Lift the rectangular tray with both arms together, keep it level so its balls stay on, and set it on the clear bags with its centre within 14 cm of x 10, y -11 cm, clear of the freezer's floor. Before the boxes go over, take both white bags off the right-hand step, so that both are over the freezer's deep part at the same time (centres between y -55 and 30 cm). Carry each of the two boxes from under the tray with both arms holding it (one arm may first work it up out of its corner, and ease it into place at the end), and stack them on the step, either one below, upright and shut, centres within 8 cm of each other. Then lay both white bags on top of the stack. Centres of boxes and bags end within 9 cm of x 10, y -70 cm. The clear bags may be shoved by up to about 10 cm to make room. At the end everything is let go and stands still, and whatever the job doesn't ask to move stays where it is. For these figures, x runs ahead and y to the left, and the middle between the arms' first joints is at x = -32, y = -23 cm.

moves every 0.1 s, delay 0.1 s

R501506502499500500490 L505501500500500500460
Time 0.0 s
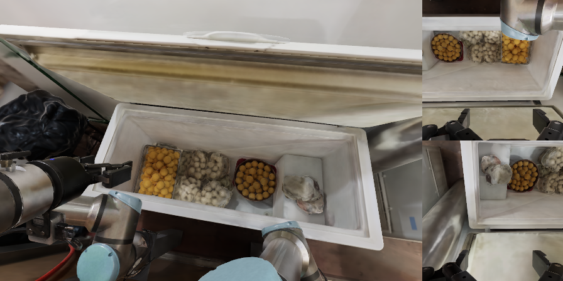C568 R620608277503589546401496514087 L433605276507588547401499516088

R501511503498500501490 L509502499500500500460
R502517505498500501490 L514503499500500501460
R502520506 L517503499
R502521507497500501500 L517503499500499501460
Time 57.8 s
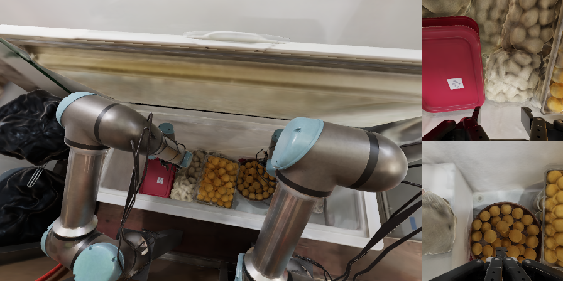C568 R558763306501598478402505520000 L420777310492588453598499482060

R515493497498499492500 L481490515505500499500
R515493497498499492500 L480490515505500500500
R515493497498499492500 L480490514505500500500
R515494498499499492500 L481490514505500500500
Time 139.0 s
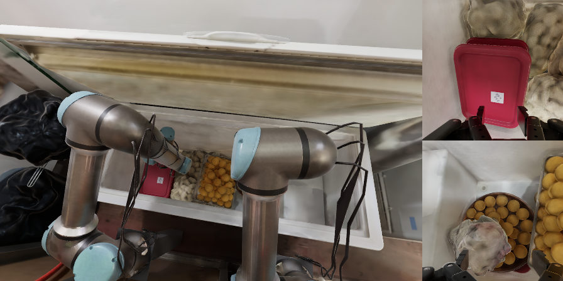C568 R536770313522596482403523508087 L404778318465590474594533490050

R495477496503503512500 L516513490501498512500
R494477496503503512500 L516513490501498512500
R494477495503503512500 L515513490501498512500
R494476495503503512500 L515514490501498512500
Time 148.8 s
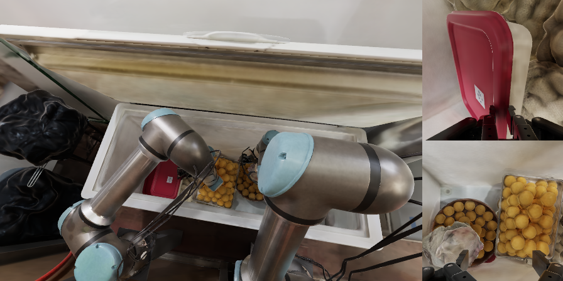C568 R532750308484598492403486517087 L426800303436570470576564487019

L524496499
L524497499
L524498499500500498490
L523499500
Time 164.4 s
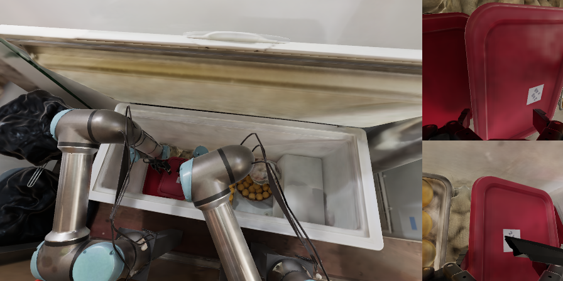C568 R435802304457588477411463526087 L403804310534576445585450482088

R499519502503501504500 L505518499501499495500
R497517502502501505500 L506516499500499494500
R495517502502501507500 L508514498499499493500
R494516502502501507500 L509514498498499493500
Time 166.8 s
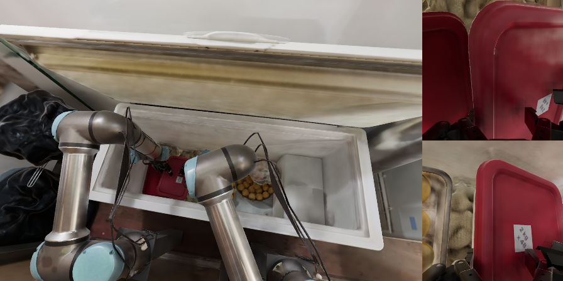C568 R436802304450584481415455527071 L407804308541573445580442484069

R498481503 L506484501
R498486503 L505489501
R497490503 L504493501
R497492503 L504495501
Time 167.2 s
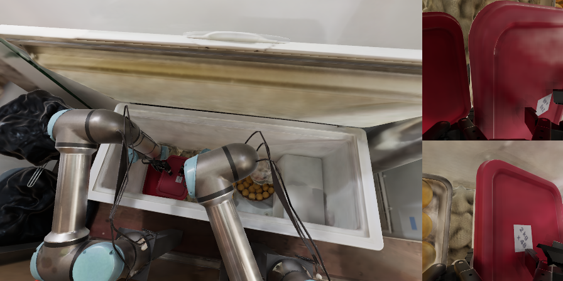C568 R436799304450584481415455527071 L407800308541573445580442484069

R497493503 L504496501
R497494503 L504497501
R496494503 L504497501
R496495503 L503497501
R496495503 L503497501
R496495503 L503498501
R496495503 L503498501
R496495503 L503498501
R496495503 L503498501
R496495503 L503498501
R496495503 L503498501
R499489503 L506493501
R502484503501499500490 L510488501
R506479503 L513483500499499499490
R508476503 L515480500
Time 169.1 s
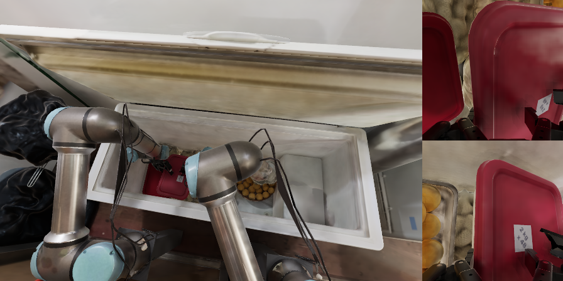C568 R440793304451585480414456526071 L410794308542572445580442485069

R510474503501499499490 L518478501500499498490
R511474503 L518478500
R511474503 L518478500500498498490
R511474503500498500490 L518478500
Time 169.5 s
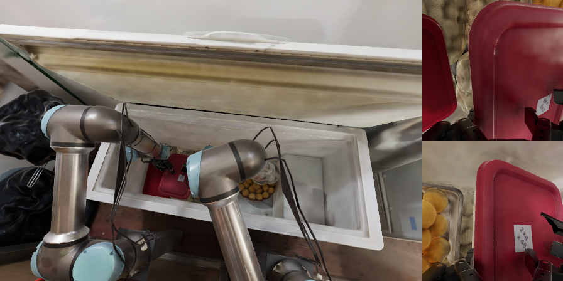C568 R443788304452585480413457525070 L414790308543572445579441485069

R511475503 L518478500
R508479503 L515482501
R509480502500499500490 L516483501500499498490
R510481502 L518484501
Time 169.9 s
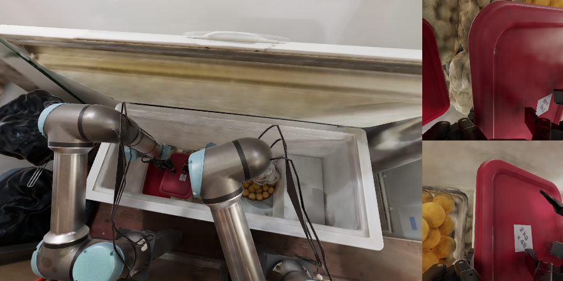C568 R446783304453586479413458525070 L417785308545571446579440486069

R512481502501499499490 L520484501
R514480502 L522483500
R515480502 L523483501500499498490
R516480502 L523483501
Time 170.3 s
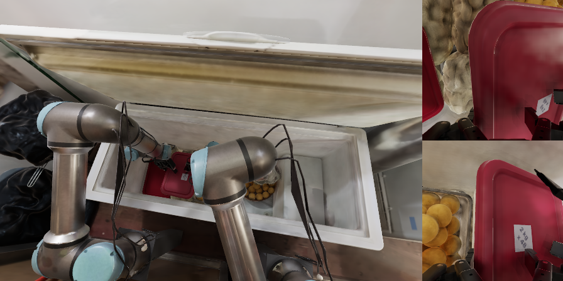C568 R449779304454586479412459524070 L420782308546571446578439487069

R516480502501499500490 L524483501
R516480502 L524483501500499498490
R517481502501499500490 L525484501
R518483502 L526485501501499498490
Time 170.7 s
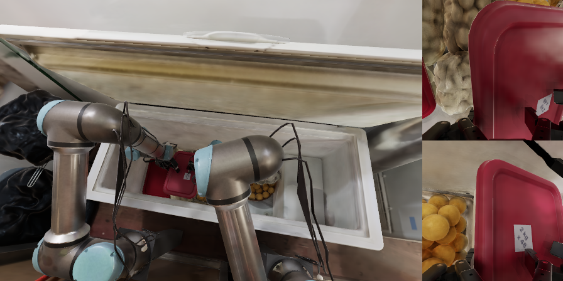C568 R454776304455587479412459524070 L425778307547570446578439488069

R519484502501499500490 L527487501
R520485502 L528488501
R520486502501499499490 L528489501501499498490
R520486502 L528489501
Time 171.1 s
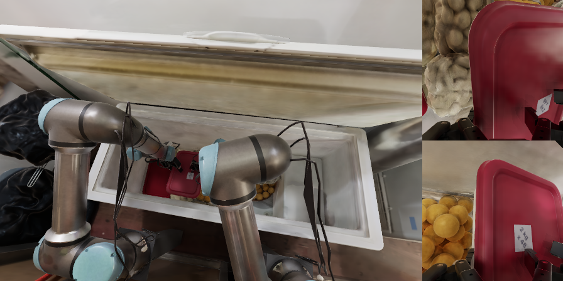C568 R459773304455587479411460523070 L430776307547570447578438488069

R520487502 L528489500
R520487502501499500490 L528489500500499498490
R520488502 L528490500
R521489502501498500490 L529491501501499498490
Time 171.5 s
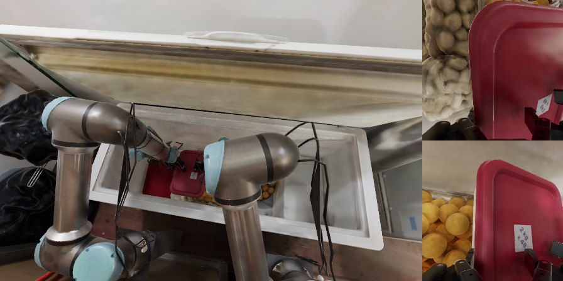C568 R465771304456588479411461522070 L435774307548570447577437488069

R521490502 L529492501
R522491502 L530493501
R522491502 L530493501
R522492502 L530493501501499498490
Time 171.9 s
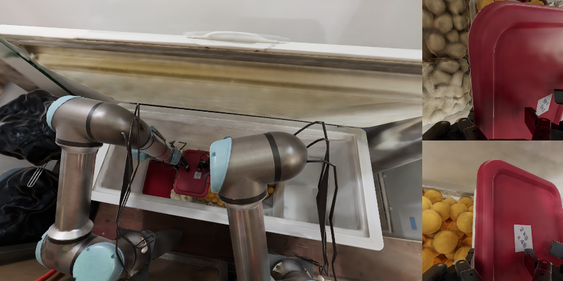C568 R470769304457588479410461521069 L441773307549570448577437489069

R522492502501499500490 L530493501
R521492501 L529493501
R521492501 L529493500
R521492501 L529493500501499498490
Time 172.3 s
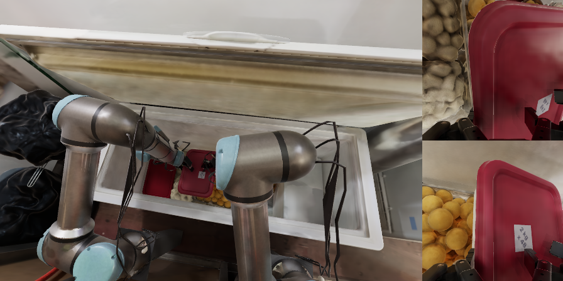C568 R476768305458588479410462520069 L447772307550569448576436489069

R522492501501499500490 L530494500
R522493501 L530494500
R522493501 L530494500
R522493500501499499490 L530494500501499498490
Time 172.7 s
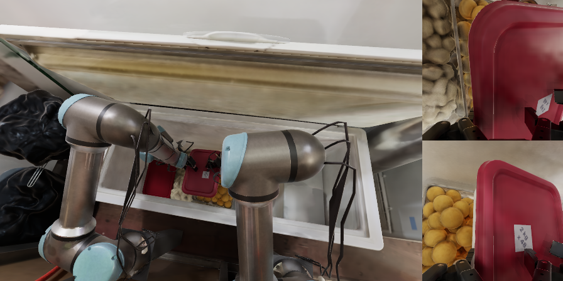C568 R482767305458588479410462520069 L453771307551569449576436489069

R522493500 L530494500
R522493500 L530494500
R522494500 L530495499
R522494499 L530495499501500498490
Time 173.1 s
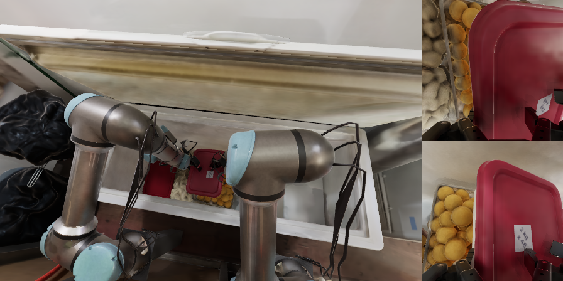C568 R488766305459589479409463519069 L459770307552569450576436489069

R522495499501499500490 L530496499
R522495499 L530496499501500497490
R522495499 L531496499
R522494500501499499490 L531495499
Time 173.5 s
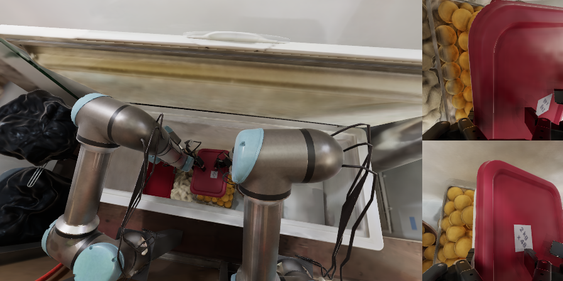C568 R494765304460589479409463518069 L464769307552569450575435489069

R522494500 L531495499
R522494500 L530495500500499498490
R522495499 L530496499
R522496499 L531496499500499497490
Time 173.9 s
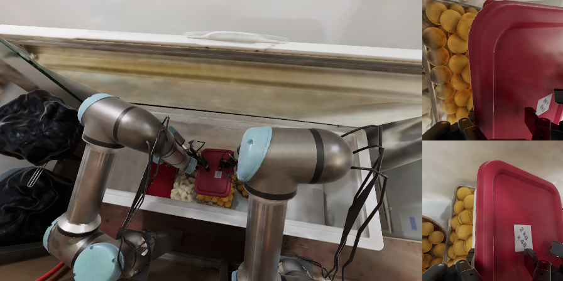C568 R500764304461590479408464518069 L470769306553569451575434489069

R522496498500500499490 L531497499
R522496498 L531497499
R522496498 L531496499
R522496497 L531496499
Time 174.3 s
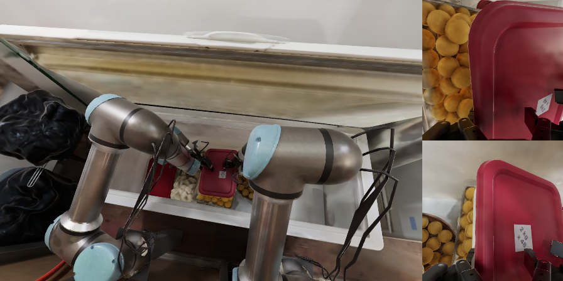C568 R506764304462590479408465517068 L476769306554568451574434490069

R522496497501499499490 L531496498501500497490
R522496497 L531497498
R522497497 L531497498501500497490
R522497497 L531498498
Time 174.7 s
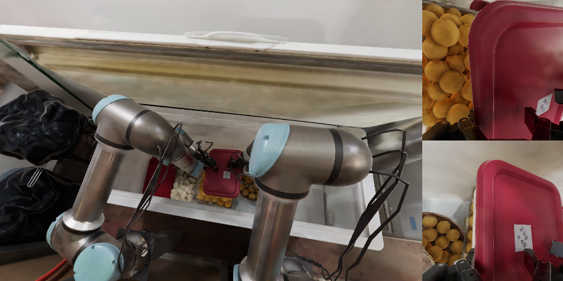C568 R512763304463591480407466517068 L482769305555568451573433490069

R522498497500500499490 L530498498
R522498497 L530498498
R521498497 L530498498500500497490
R522498497 L531498498500500497490
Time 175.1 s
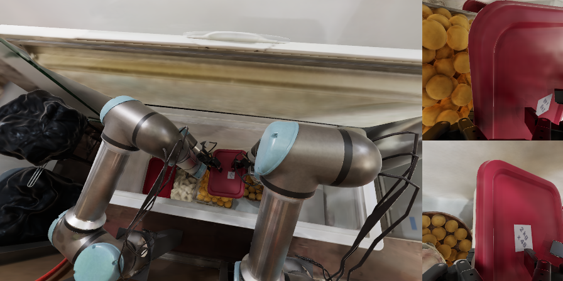C568 R518763303464591480407467517068 L488769305556567451573432490069

R522498497500500499490 L531498498500500497490
R522498496 L531498498500500497490
R521498496 L530498497501500497490
R521498496500500499490 L530498497501500497490
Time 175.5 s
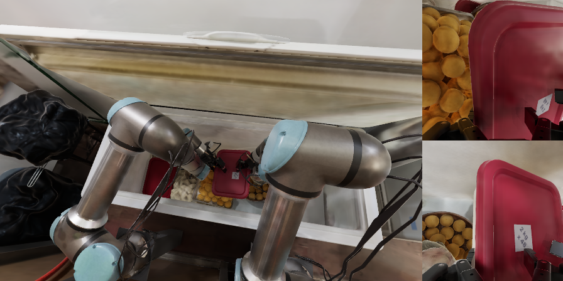C568 R524763303465592480407468517068 L494769304557566451572431490069

R521498496 L530498497501500497490
R521498496500500499490 L530498497500501497490
R522499495 L531498497500501497490
R522499495500500499490 L531498497500501497490
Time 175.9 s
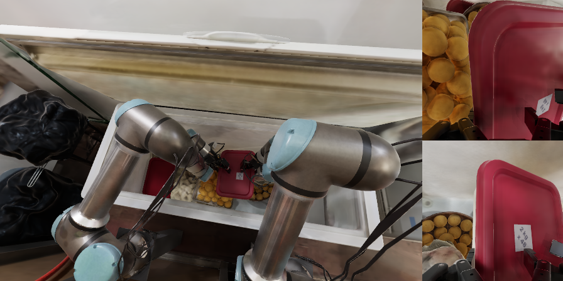C568 R529763302466592480406469517068 L500770303558566452571430490069

R522499495 L531498497500500497490
R522499495500500499490 L531498497500500497490
R516499496 L524498498
R515499496 L524498498
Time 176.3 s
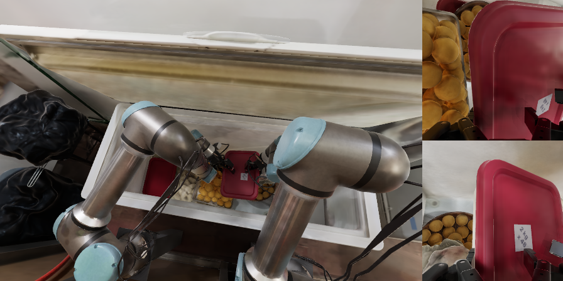C568 R535763301468592480406471517068 L506770303559565451570429491069

R516499496499499499490 L524498498
R517499496 L526498497501501497490
R519499495 L528498497501501497490
R520499495499500499490 L529498497501501497490
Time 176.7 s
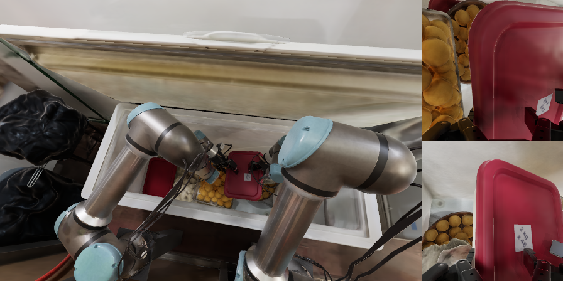C568 R540763300469593480405472517068 L511771302559564451569429491069

R521500495 L530498497501500497490
R521500495 L530498497500500497490
R521500495500500499490 L530498497500500497490
R516499496 L525498497
